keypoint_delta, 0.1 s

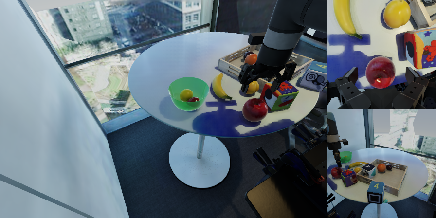R 284 357 406, 0 100 0, 100 0 -2, 85. Camera 463, -7 72 69, 100 9 0

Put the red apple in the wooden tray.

R499506470502499498493501500
